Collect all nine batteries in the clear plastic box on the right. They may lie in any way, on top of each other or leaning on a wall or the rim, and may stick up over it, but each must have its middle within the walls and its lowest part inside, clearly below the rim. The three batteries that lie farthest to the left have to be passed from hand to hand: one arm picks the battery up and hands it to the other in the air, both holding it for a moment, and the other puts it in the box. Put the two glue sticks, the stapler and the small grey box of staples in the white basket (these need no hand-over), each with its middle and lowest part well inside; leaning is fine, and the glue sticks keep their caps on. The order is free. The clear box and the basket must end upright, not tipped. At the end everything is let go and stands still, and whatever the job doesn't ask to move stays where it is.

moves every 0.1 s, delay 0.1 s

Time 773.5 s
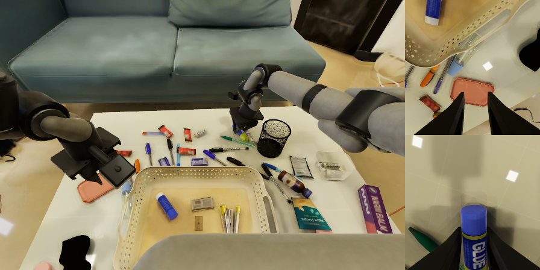C547 R532634379484598512593510536025e567555307 L447598307500600498444499417024e421503233

R500498500500500500493
R500498500500500500495
R500499500500500500495
R500499500500500500507
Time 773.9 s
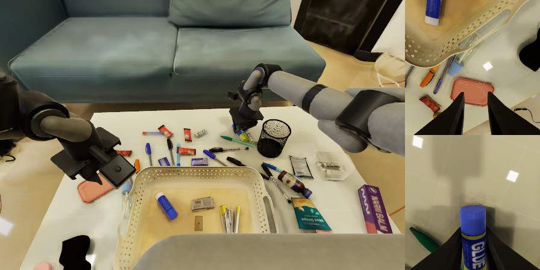C547 R532634379484598512593511536023e567555307 L447598307500600498444499417024e421503233

hold
hold
hold
R502491500500500500490
R503484498
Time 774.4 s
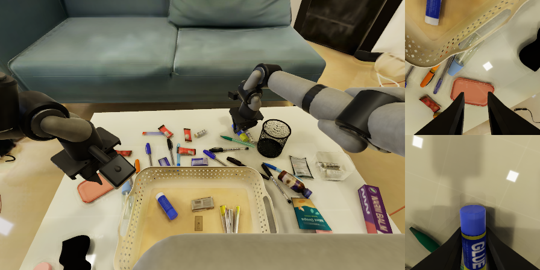C547 R532633379484598512593511536023e568554307 L447598307500600498444499417024e421503233

R506469495
R509457493500499499490e520473497
R505453475500492498490e528448491
R500450462502486498490
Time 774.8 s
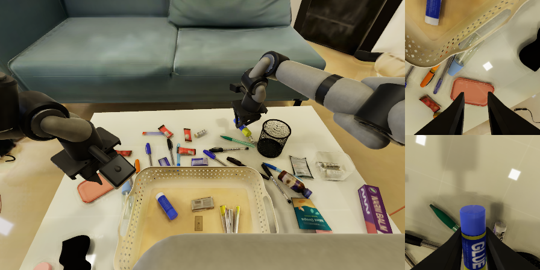C547 R532621372483598509590512541023e575546304 L447598307500600498444499417024e421503233

R493458451502481499490
R492470446502480498490
R488487437500478499490e521463479
R486496434500477500490e515466481
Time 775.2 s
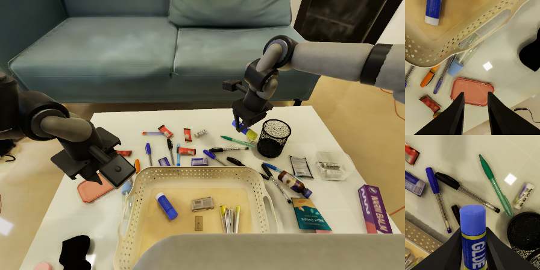C547 R527609348483598504574510567023e586531298 L447598307500600498444499417024e421503233

R485500438501477501490
R482504441502478501490
R483519444500480501490
R485528449499482501490e496499500
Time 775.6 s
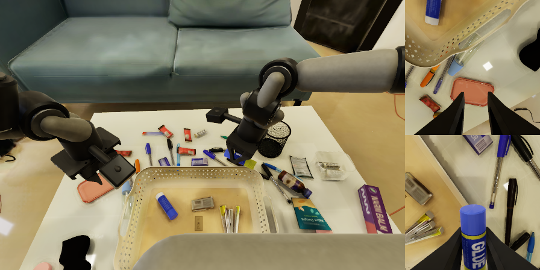C547 R520612323482598500549509587023e589525294 L447598307500600498444499417024e421503233

R487533469500490502490e489503506
R487533484500494501490
R486526498501497501490
R493525499
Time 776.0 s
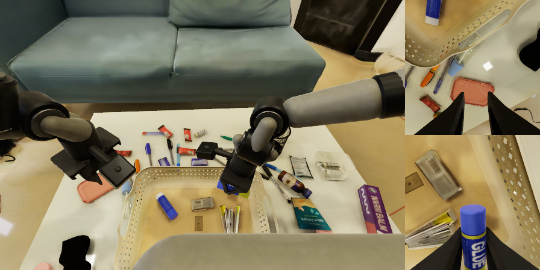C547 R516625314481598498540510591023e587529295 L447598307500600498444499417024e421503233

R495519498
R496513501e490499505
R497507501501500501515e491492503
R499501501500500500515
